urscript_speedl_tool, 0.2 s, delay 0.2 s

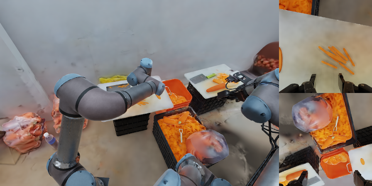R 456 540 465, -1 88 47, -100 -4 6, 88. L 55 830 748, -2 100 7, -91 1 -42, 46. Camera 1326, 3 74 67, 100 -3 0

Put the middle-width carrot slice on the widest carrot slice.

speedl(in_tool([0.000, 0.000, 0.000, 0.00, 0.00, 0.00]), a=5) # right
rq_move(0) # right
speedl(in_tool([0.025, -0.105, 0.009, 0.00, 0.00, 0.00]), a=5) # left
rq_move(121) # left
